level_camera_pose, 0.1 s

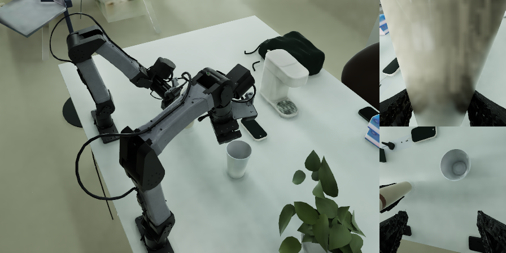R 100 727 720, 13 91 39, 32 33 -89, 90. L -7 892 961, 71 35 -61, -69 18 -70, 64. Camera 999, 0 71 70, 100 0 0
R525682430513591539532533411090 L498723490571535439431518430064

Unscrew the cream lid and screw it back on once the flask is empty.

R522680442507587549524546415089 L504719494579539452439537430022
